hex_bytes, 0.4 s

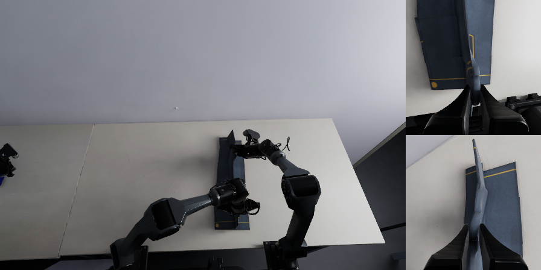R 165 987 559, -47 79 39, 85 52 -4, 14. L 150 970 272, 15 99 2, 99 -15 -1, 12. Camera 1079, 0 83 56, 100 0 0

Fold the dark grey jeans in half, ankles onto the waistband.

80C9CA7E19708288ADFFF7FA8258938277FC802FFF
